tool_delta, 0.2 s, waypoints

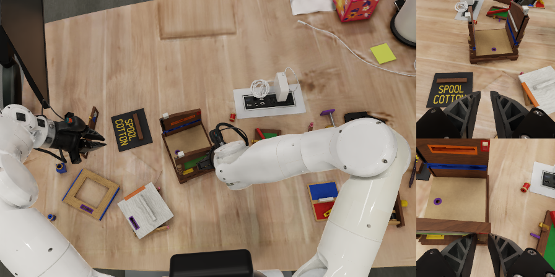R 14 1045 408, -18 87 46, 93 0 37, 12. L -319 979 422, 62 76 17, 27 0 -96, 13. Camera 1169, -1 91 40, 100 1 0

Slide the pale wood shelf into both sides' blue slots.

R497499503500500500488 L500500500500500500501
